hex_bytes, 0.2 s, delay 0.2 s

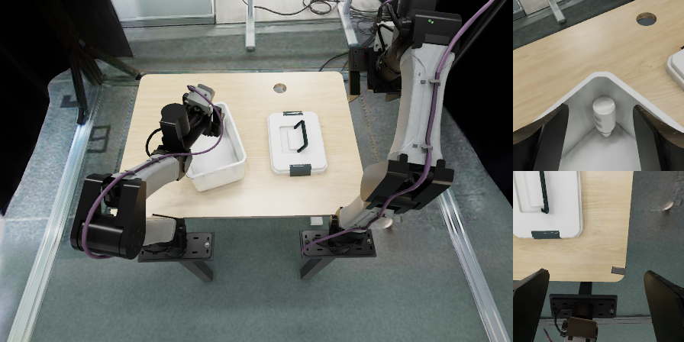R 272 531 486, -2 88 47, 100 1 2, 87. L -129 677 559, 40 17 90, 90 10 -42, 59. Camera 838, 0 88 47, 100 0 0

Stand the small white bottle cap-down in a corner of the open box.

80080080080080080000080A8057FC8008008004E4
